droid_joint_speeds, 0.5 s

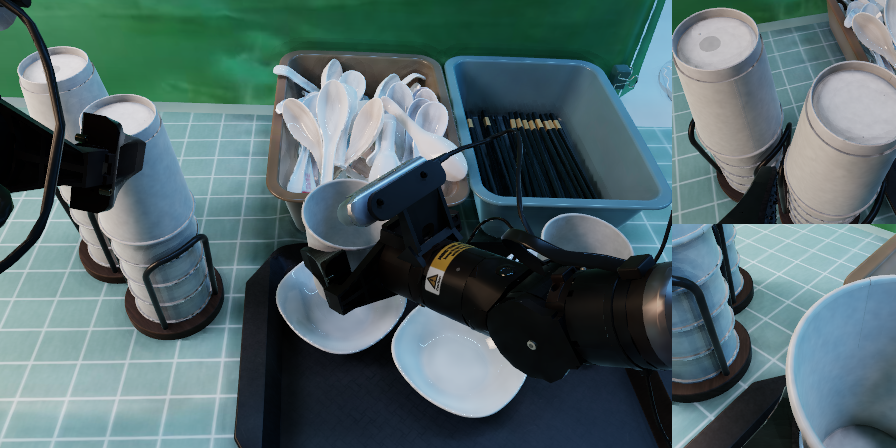R joints 42 103 -50 2 -24 -2, 364 21 123, 68 59 -44, 66 -75 0, 78. L joints -14 58 -53 0 34 1, 313 222 279, 79 -18 -59, -23 -97 -2, 94. Camera 13 39 526, 67 -1 -74, 0 -100 2

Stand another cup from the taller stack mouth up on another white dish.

[0.00, 0.00, 0.00, 0.01, 0.00, 0.00, 0.25, 0.00, 0.00, 0.00, 0.00, 0.00, -0.01, 0.05]
